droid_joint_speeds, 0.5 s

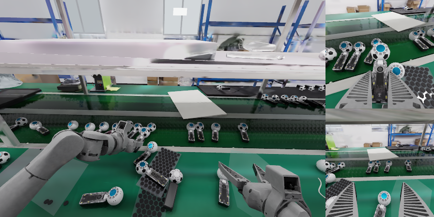R joints -143 5 8 -165 5 -24 6, 212 -260 206, 93 -1 -38, -2 -100 -2, 119. L joints 70 41 8 -129 -66 62 29, 425 164 109, 72 -25 -65, -31 -95 1, 44. Base. Camera -118 23 632, 87 1 -49, 2 -100 2

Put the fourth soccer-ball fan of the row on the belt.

[0.00, 0.00, 0.00, 0.00, 0.00, 0.00, 0.00, 0.01, -0.60, 0.13, 0.50, 0.50, 0.32, -0.14, -0.69, 1.00, 0.000, 0.000, 0.000]
